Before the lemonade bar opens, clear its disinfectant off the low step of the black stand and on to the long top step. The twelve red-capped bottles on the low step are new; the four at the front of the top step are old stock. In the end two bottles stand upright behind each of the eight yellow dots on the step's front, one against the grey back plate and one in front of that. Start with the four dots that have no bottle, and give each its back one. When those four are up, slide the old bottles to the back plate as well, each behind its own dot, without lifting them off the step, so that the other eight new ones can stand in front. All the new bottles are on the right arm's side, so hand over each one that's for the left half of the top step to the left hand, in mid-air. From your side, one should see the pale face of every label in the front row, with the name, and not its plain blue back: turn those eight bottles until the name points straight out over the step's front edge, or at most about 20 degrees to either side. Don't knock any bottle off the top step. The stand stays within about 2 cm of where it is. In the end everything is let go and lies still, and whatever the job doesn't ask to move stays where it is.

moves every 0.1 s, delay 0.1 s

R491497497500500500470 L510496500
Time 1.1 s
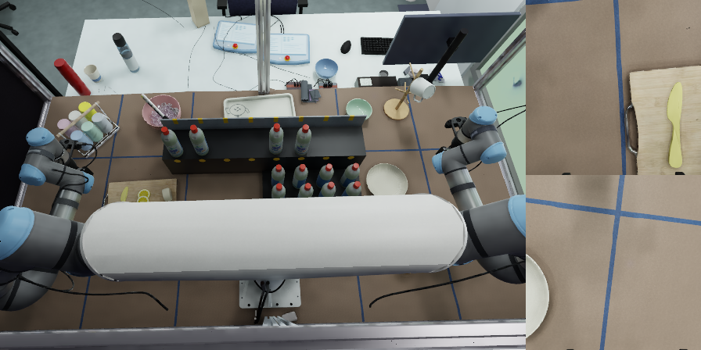C567 R695822402512599492599490514087 L295825378497599486600502497088

R482493494500500500470 L519493499
R462486488500500500470 L540485499
R446479483500501501490 L557479498
R427472477501501501482 L576471497
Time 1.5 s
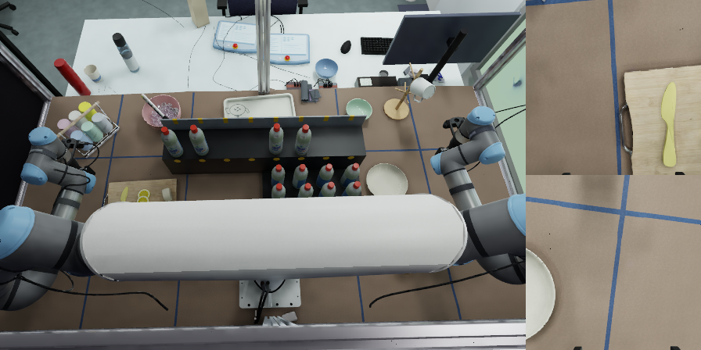C567 R691821401512599492599490514069 L300823378497599486600502497088

R414467472501502502500 L591466496
R404465469502503503500 L601462496
R398464468502503503500 L606460496
R395465468502503503500 L609459496502500500500
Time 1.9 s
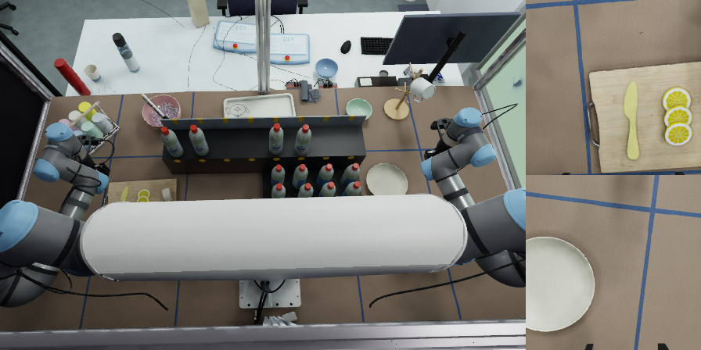C567 R669812394510599493599491512057 L323815378497599486600502497088

R393466468502503503500 L610459495503501500500
R392469469502503503500 L611461496512503499500
R390471470502503503500 L611463496520505498500
R390474471503503503500 L613466496529506496500
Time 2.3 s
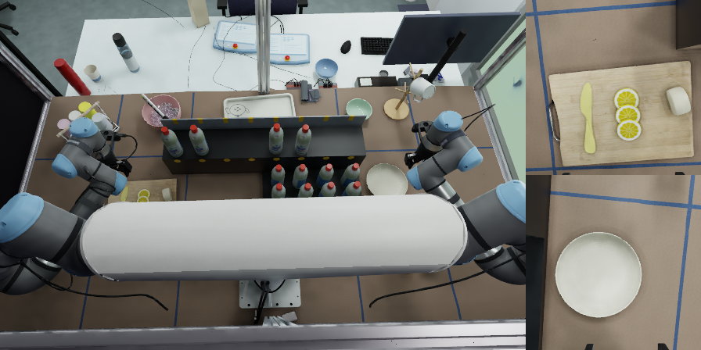C567 R646805387507600495599493509057 L346806378497599490600503496088

R389476472503503503500 L614468497536508495500
R388479473503503503500 L616471497540508493500
R387481474503503503500 L618473497543509492500
R386484476502503503500 L620476497544509490500
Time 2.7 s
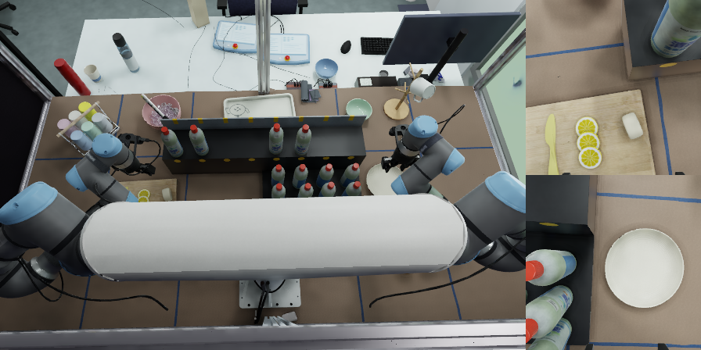C567 R616799379505600497600495506057 L376799378498598522599504489088

R386487477502503504500 L622478496544510489500
R386490478502503504500 L622481495544510487500
R387492479502503503500 L622484494544510486500
R395494481502502503500 L622487493544510485500
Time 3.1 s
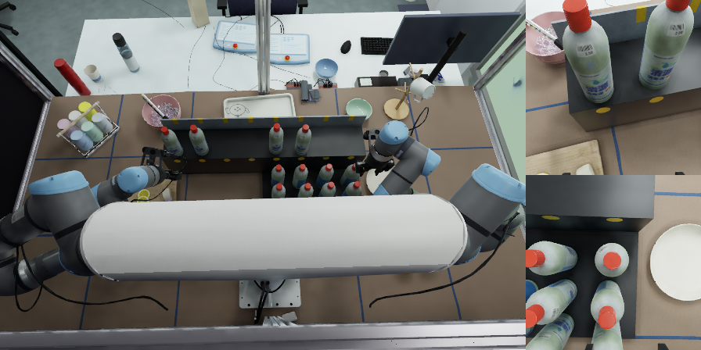C567 R589796373502600498600498504057 L404795379508583555598503481088

R402495483502502502500 L622489492544510485500
R418496485 L621490491542510485500
R432498488 L618492490541509485500
R454499492 L605494489533507488500
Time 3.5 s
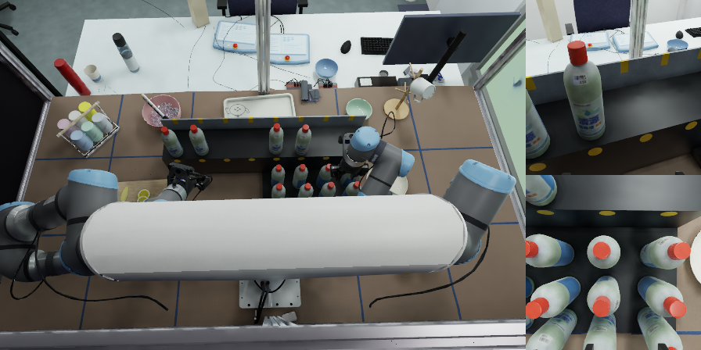C567 R569795370500600500600500503057 L430793379521560577596501473088

R471499495 L593496490526505490500
R484500497 L573497492517502494500
R492500499 L559498494510501496500
R496500499 L540499496505500498500
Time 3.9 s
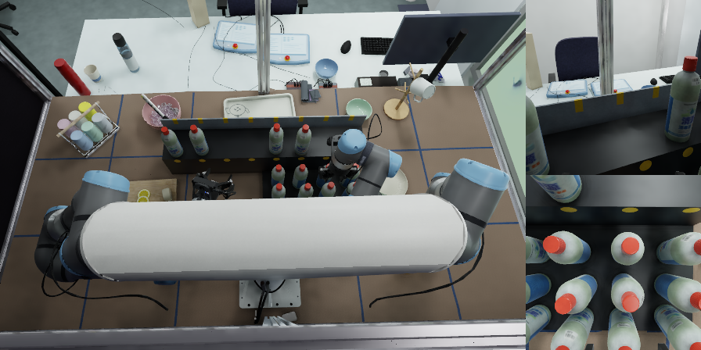C567 R560795368500600500600500502057 L454792377529538588595500469088

L525500497
L514500498
L507500499
L503500499
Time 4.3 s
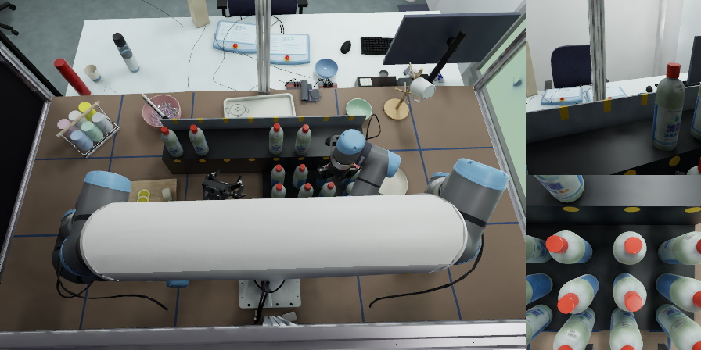C567 R559795368500600500600500502057 L461792377530535589595500469088

hold
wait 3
R492504505
R483507509
R464515518504500500500
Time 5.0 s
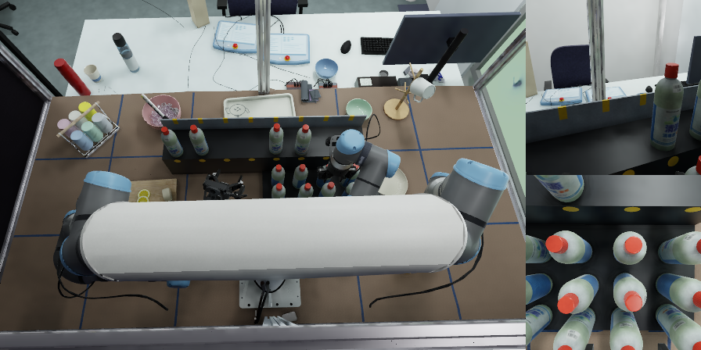C567 R559796368500600500600500502057 L462792377529535589595500469088

R448522526507500501500
R430529534511500501500
R418534540514500501500
R410537544516500500500
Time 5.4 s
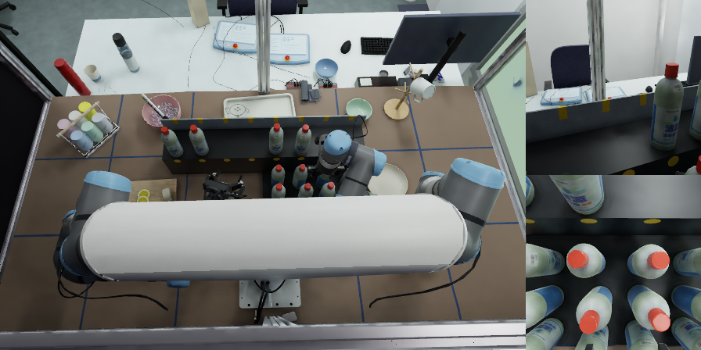C567 R546801374500600506600500502057 L462792377529535589595500469088

R406539545517500500500
R411536543516500500500
R417533539514500501500
R431527532510500501500
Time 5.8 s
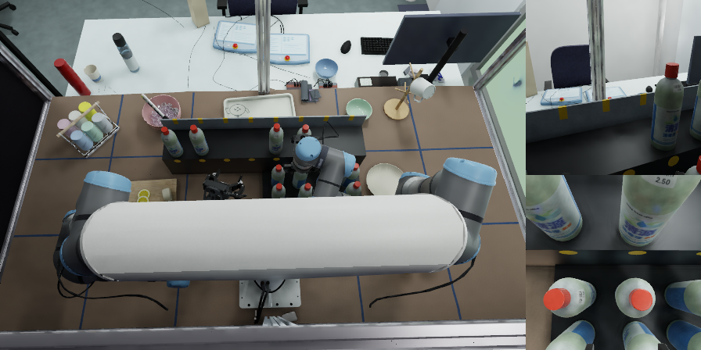C567 R527809384500598518600499502057 L462792377529535589595500469088

R443522526507500501500
R461515517504500501500
R475509511
R486505505
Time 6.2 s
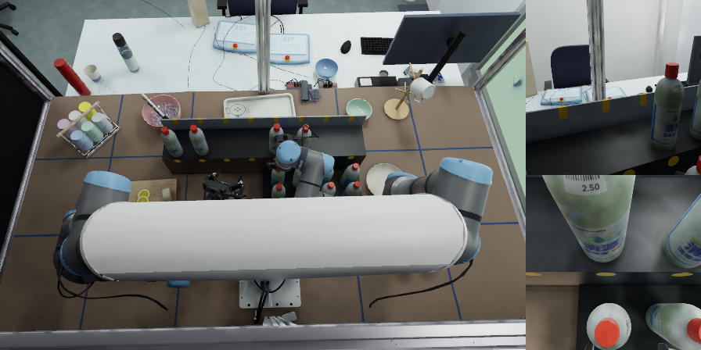C567 R512815390499597525600500502057 L462792377529535589595500469088

R493502503
R496501501
R497500500
R498500500
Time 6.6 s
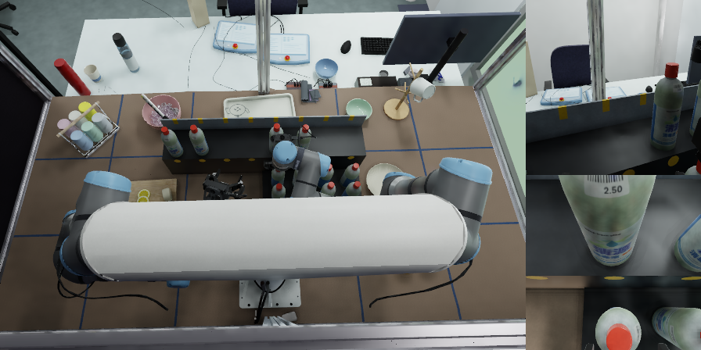C567 R510816391499597526600500502057 L462792377529535589595500469088

hold
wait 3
R500506503
R500512505
R500521506
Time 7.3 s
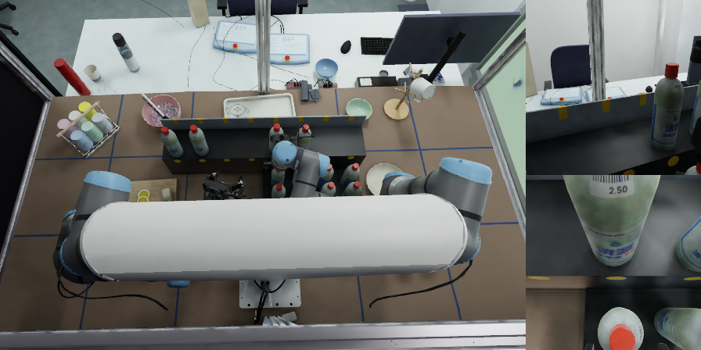C567 R509816391499597526600501502057 L462792377529535589595500469088

R501528506
R502528505
R502526503
R502518501
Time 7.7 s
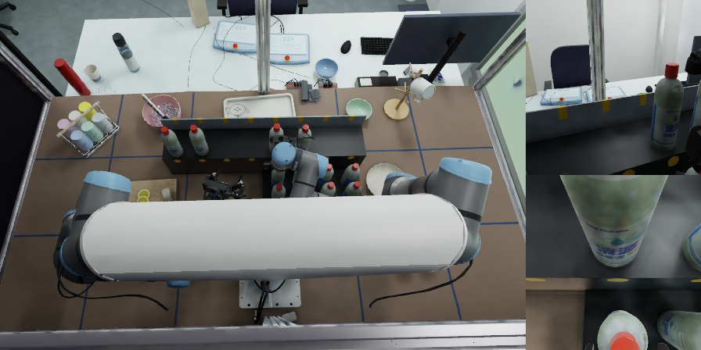C567 R509822393499597526600501502057 L462792377529535589595500469088

R502512501
R501507500
R501504500
R501503500
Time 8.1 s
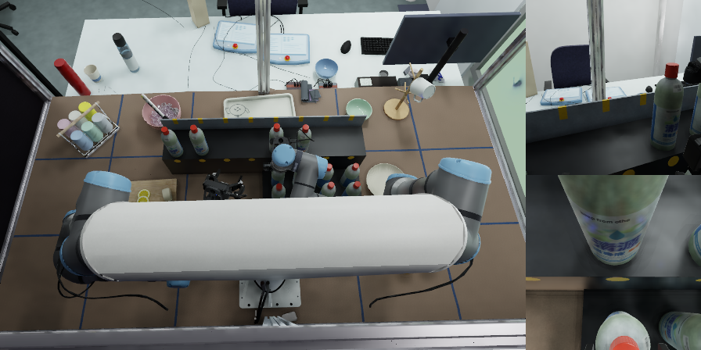C567 R509825393499597526600501502057 L462792377529535589595500469088

R502502500
R502502500
hold
hold
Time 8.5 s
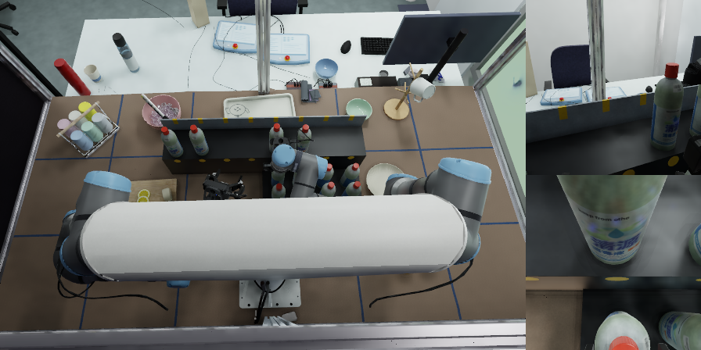C567 R509826393499597526600501502057 L462792377529535589595500469088

hold
hold
hold
R499499500500500500460
R499498500500500500460
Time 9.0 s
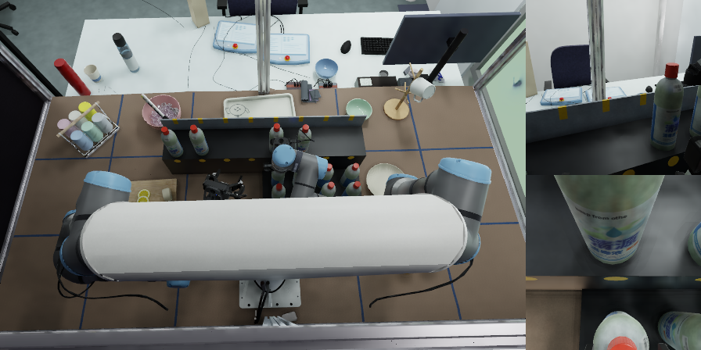C567 R510826393499597526600501502057 L462792377529535589595500469088

R499498500500500500460
R499498500
R499498500500500500460
R499498500500500500460
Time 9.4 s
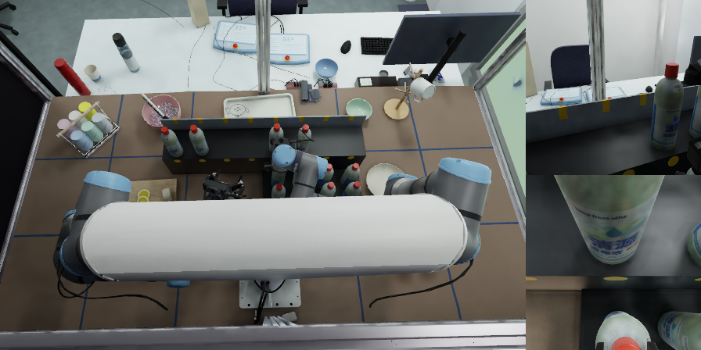C567 R510826393499597526600500502040 L462792377529535589595500469088

R499498500500500500460
R499498500500500500460
hold
hold
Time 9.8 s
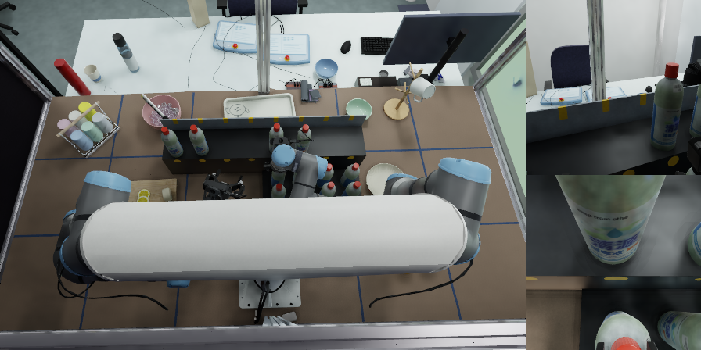C567 R509825393499597526600500502039 L462792377529535589595500469088

hold
R499491500
R499481500
R491464500
R484449500
R466441499
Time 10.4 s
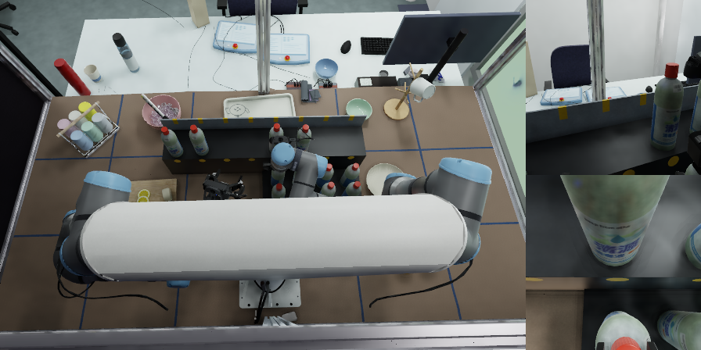C567 R508820392499597525600500502039 L462792377529535589595500469088

R451437499
R435437498
R424438498
R418440497
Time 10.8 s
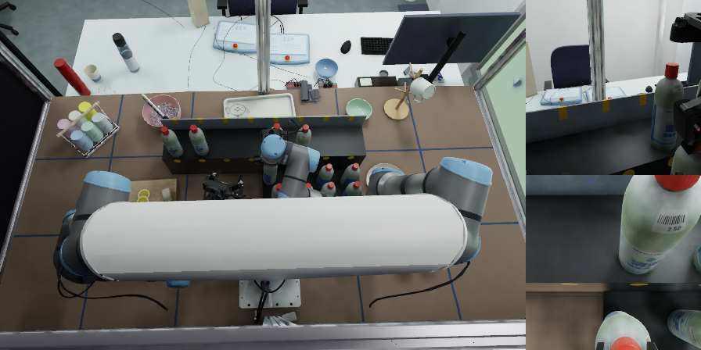C567 R498806392499597526600500502039 L462792377529535589595500469088

R415441496
R421447496 L502503508
R428452497 L504506516
R441462497 L507511530
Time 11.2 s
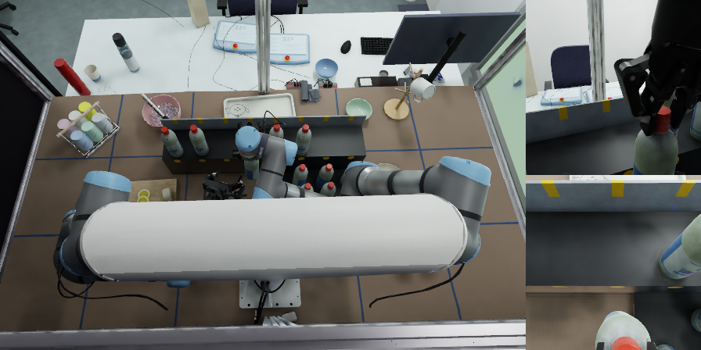C567 R476791391499597526600500502039 L462792377529534589595500469088

R453469498 L510515541500501500500
R468480498 L510516545
R480488499 L510516546
R489494499 L509513539
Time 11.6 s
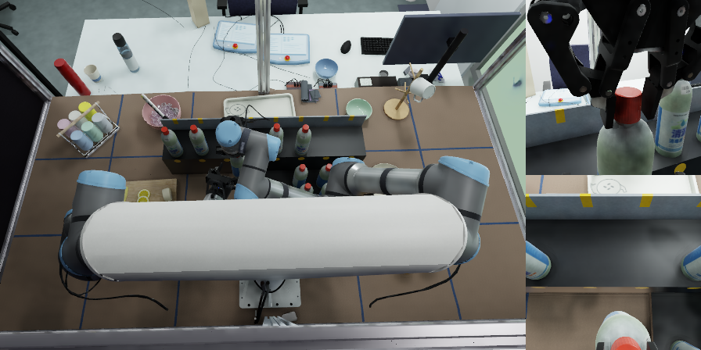C567 R465784390499597526600500502039 L464795387530534589595500468088

R495498500 L507511531
R497500500 L505507521
L503505513
L502503507
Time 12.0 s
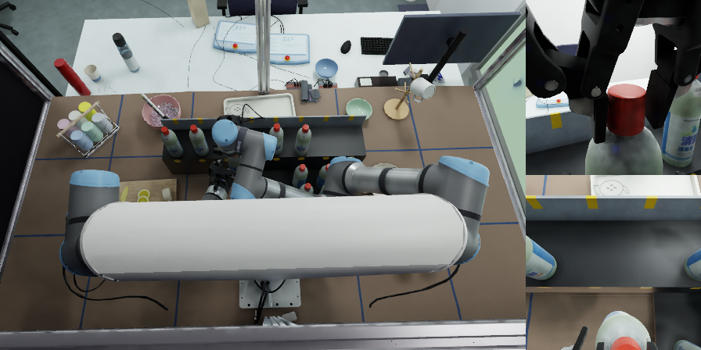C567 R464783390499597526600500502039 L465798393530534589595500468088

L501502503
hold
hold
hold
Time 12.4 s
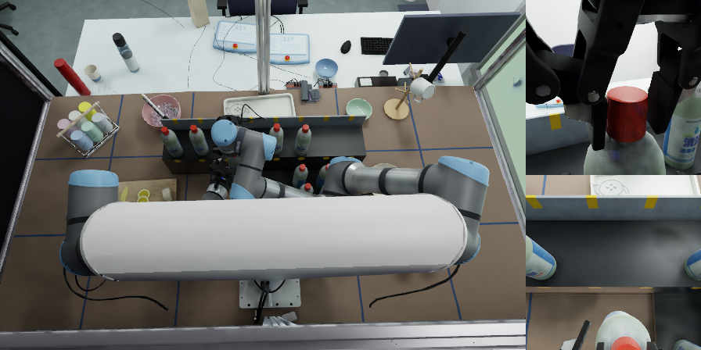C567 R464783390499597526600500502039 L465798395530534589595500468088

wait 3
L501500500501500500460
L501500501501500500460
L501500501501500500460
hold
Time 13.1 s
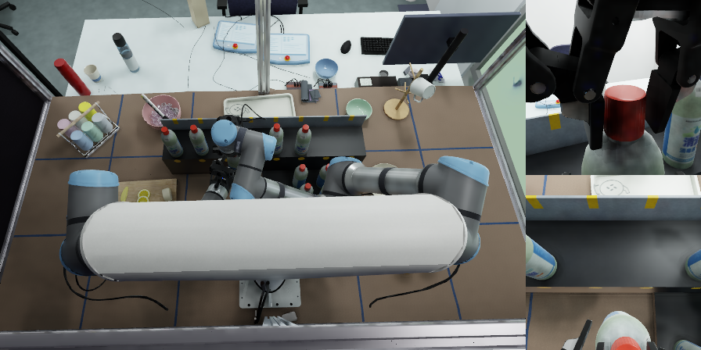C567 R464783390499597526600500502039 L465798395530534589595500468073

L501500500500500500460
L501500500500500500460
L501500500500500500460
L500500500500500500460
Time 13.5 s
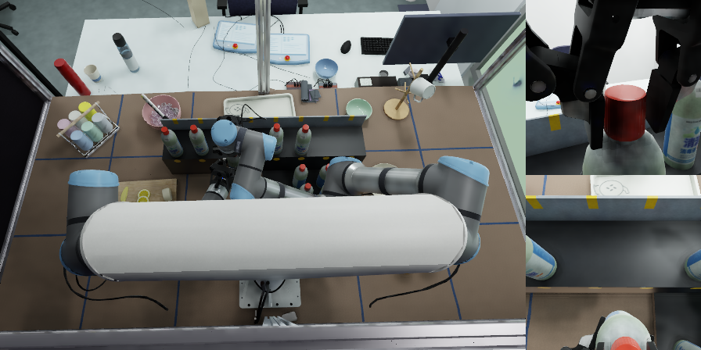C567 R464783390499597526600500502039 L465798395530534589595500468058

R500499500500500500518
R500499500500500500518
R500498500500500500518
R500498500500500500518
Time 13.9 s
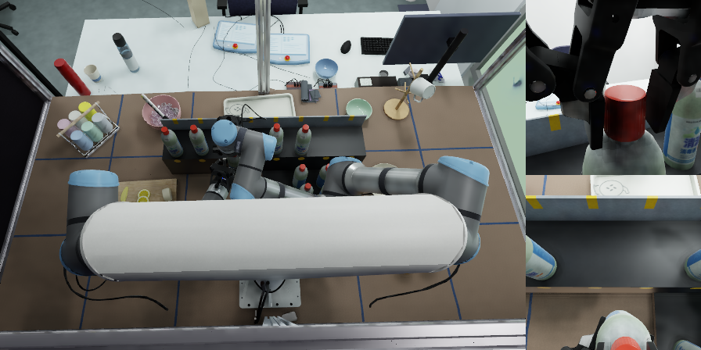C567 R464783390499597526600500502039 L465798395530534589595500468058

R502490500500500500517
R503482500
R511472500
R519464500
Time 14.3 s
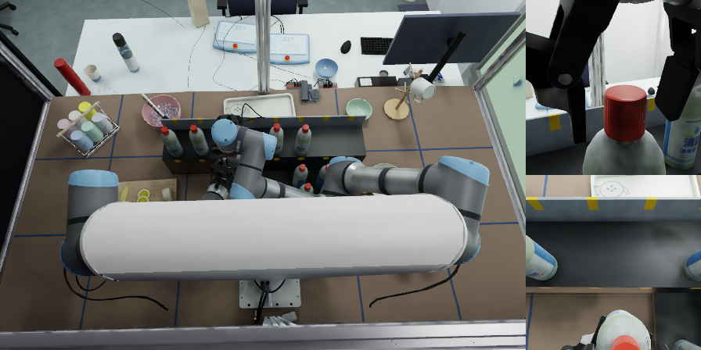C567 R464781390499597526600500502057 L465798395530534589595500468057

R535469500 L495500507500498500490
R549476500 L489500515500496500490
R569488500 L480500533500489500490
R586500501 L472500550500482500490
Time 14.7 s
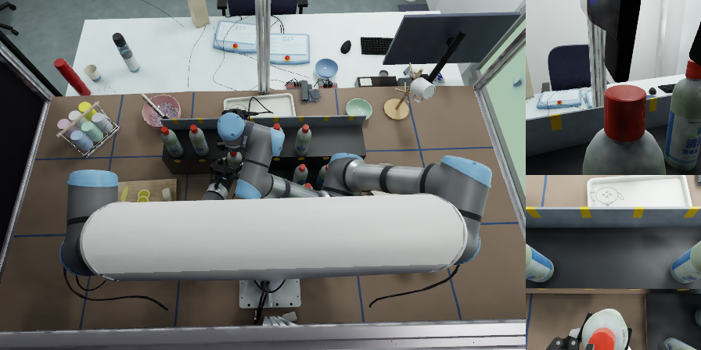C567 R471774390499597526600501502057 L465798396529534590595500469057

R598509501 L469501570500474500490
R606514501 L467501585500468500490
R607524500 L471501594500472500490
R606533500 L475501598500479499490
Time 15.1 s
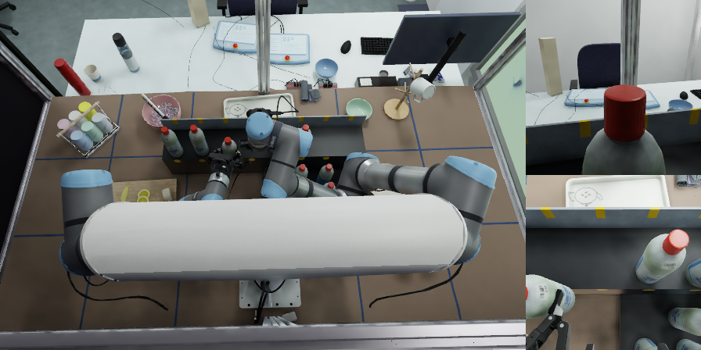C567 R493775391499597526600501502057 L458799411512534593599500487057

R599548499 L482501591500487499490
R591560499 L487501584500493499490
R577572499 L492500569500496500490
R566581499 L495500556
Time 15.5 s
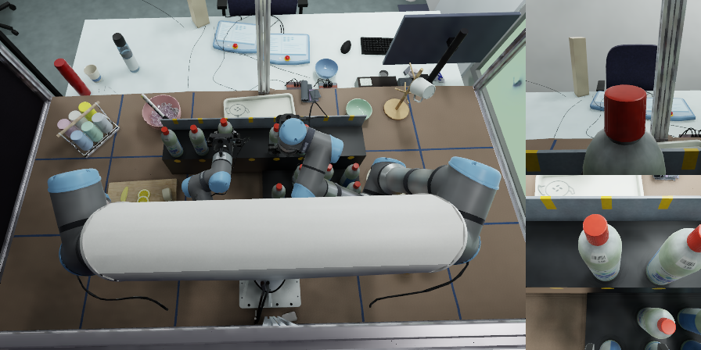C567 R517785391499597526600501502057 L452800433499534594600500501057

R553581499 L497499538
R542579498 L498499524
R532567498 L499499513
R525557498 L499499507
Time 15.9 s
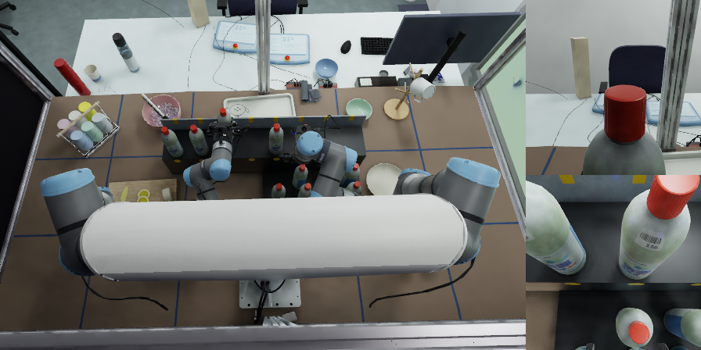C567 R530804392499597526600501502057 L451800443498535594600500502057

R517540498 L500499504
R511526499 L500499502
R507515499
R504508500
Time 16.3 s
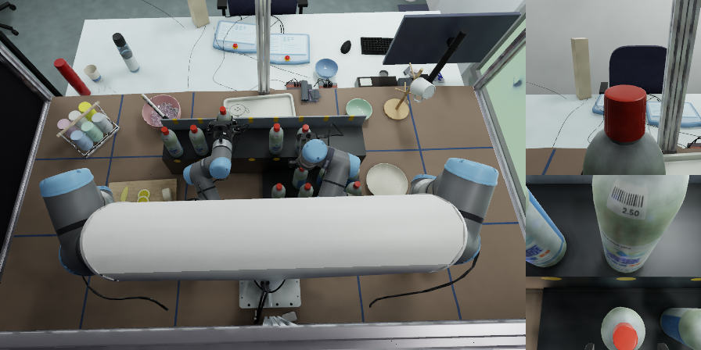C567 R535815391499597526600501502057 L451800445498534594600500502057

R503505500
R502503500
R501503500
hold
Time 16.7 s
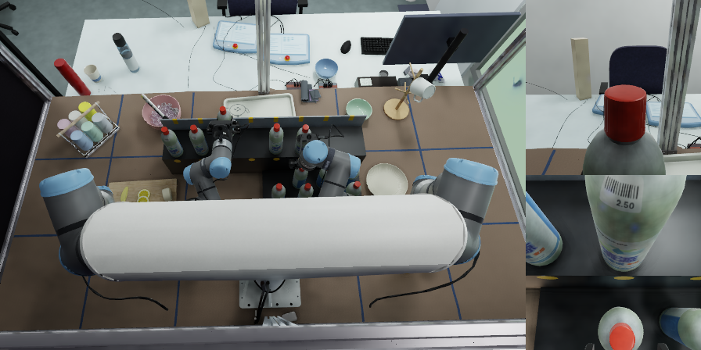C567 R535816391499597526600501502057 L451800445498534594600500502057

hold
hold
hold
hold
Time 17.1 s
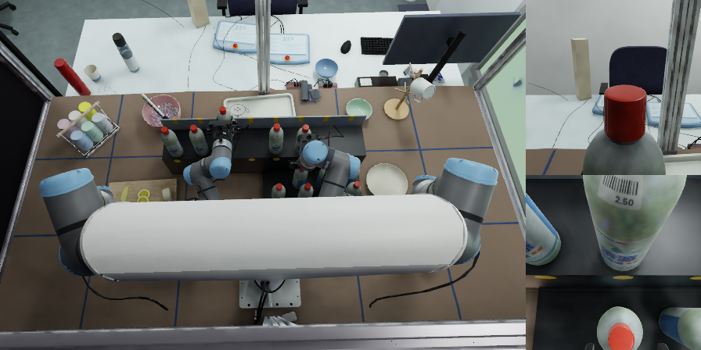C567 R535816391499597526600500502057 L451800444498534594600500502057

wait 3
R500505503 L500504503
R500511506 L500508505
R500520507 L500510506
R500527507 L500510506
R501527505 L500507505
R501525503 L500504504
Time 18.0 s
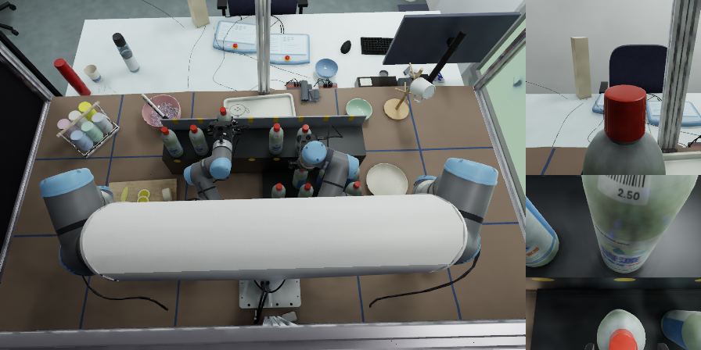C567 R535820393499597526600500502057 L451802445498534594600500502057

R501518501 L500502503
R501512501 L500500502
R501507500
R501504500
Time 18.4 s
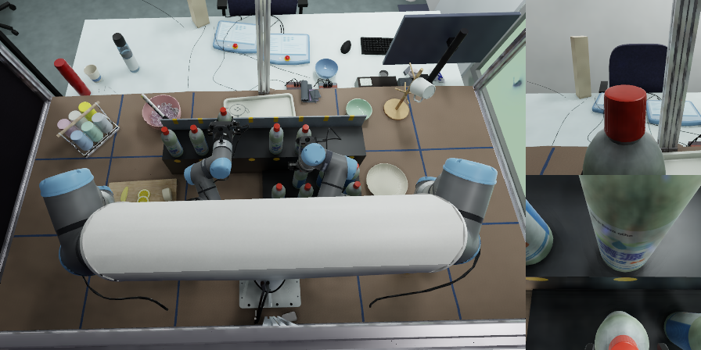C567 R535825393499597526600500502057 L451803445498534594600500502057

R501503500
hold
hold
hold
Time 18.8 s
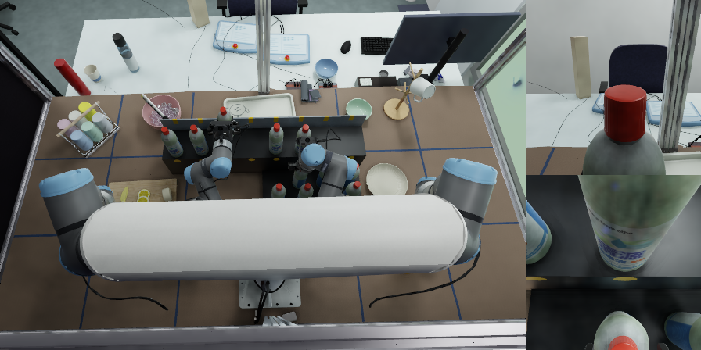C567 R535825393499597526600500502057 L451802446498534594600500502057

hold
hold
R500499500500500500460 L500501500500501500516
R499498500500500500460 L500502500500501500516
